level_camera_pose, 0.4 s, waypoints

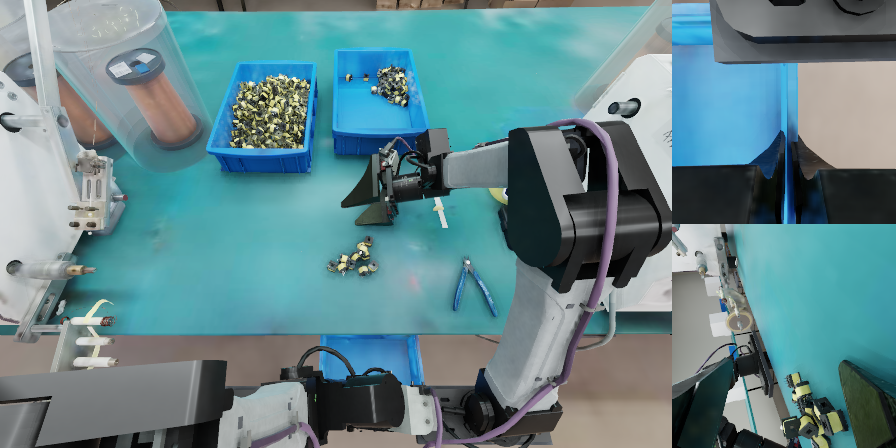R 33 500 315, -94 34 6, 34 94 7, 87. L 71 616 -34, 64 77 -3, -1 -3 -100, 4. Camera 550, -1 87 49, 100 1 0
R508625329406534506534594507087 L518654241564577497499497400004

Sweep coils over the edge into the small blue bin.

R507625324405531502531595504087 L519653243565576500499500400000
